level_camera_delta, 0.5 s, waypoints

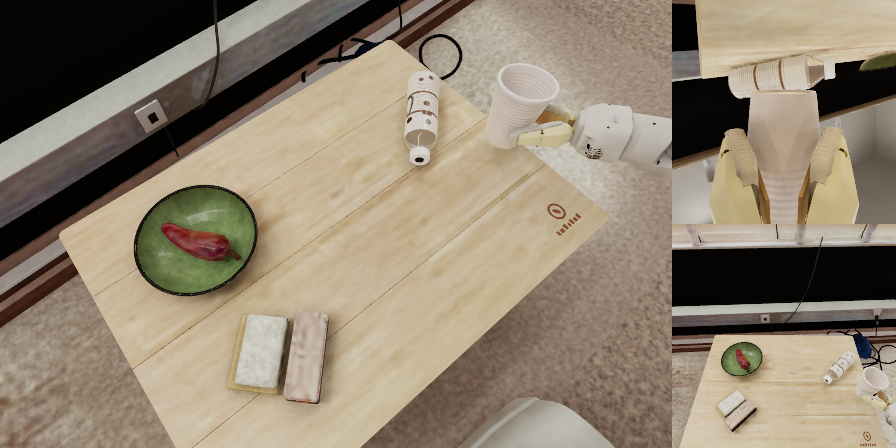R 324 601 518, -92 15 35, -37 -15 -92, 75. Camera 699, -1 89 46, 100 1 0

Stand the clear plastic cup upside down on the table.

R487474485398514544496
